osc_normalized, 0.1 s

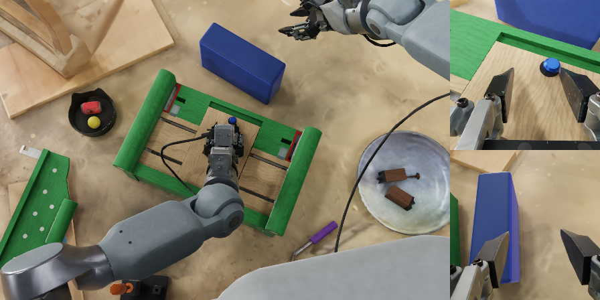R 654 -204 251, 47 48 -74, 71 -71 -1, 52. L 473 -19 126, 77 -20 -60, -23 -97 3, 44. Camera 109 56 1221, 26 -5 -96, -20 -98 0

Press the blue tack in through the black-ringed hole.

[0.000, 0.000, 0.000, 0.000, 0.000, 0.000, -0.02, -0.056, -0.030, 0.114, -0.001, -0.006, -0.061, 0.10]
